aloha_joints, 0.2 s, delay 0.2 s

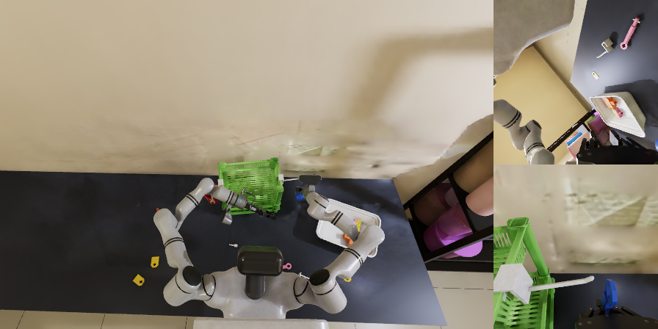R joints 48 66 -123 -97 -132 -64 -125, 517 -246 227, 66 2 -75, 3 -100 0, 12. L joints -61 -82 122 65 38 70 25, 309 -75 336, -25 -90 -36, 63 13 -77, 28. Camera -126 14 1422, 54 2 -84, 3 -100 -1
[-1.066, -1.435, 2.127, 1.129, 0.666, 1.224, 0.438, 0.43, 0.837, 1.159, -2.152, -1.689, -2.299, -1.115, -2.177, 0.18]

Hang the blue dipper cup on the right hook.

[-1.066, -1.435, 2.127, 1.129, 0.666, 1.224, 0.438, 0.44, 0.872, 1.137, -2.252, -1.691, -2.422, -1.024, -2.228, 0.00]
